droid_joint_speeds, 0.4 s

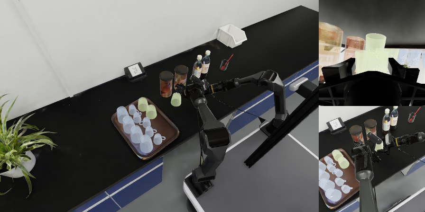R joints 20 123 -70 -61 -36 34, 465 -9 91, 54 74 -41, -83 54 -12, 70. L joints -21 92 -78 -9 47 52, 382 120 232, 50 -31 -81, 84 42 35, 76. Camera -121 618 1002, 53 -33 -78, -53 -85 0

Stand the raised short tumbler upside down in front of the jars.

[-0.04, 0.40, -0.28, 0.14, 0.05, 0.02, 0.66, 0.39, 0.42, -0.16, -0.01, -0.19, -0.56, 0.13]
